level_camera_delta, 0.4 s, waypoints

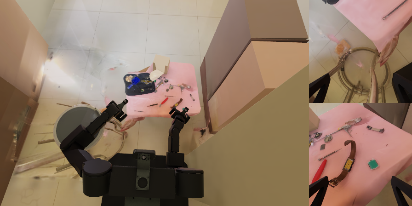R 219 1260 493, 24 56 79, 85 27 -45, 99. L -235 1203 464, 2 95 32, 70 22 -68, 99. Camera 1332, 2 91 41, 100 -2 0

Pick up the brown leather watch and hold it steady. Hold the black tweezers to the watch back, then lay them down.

R474510551476523492499 L503499500
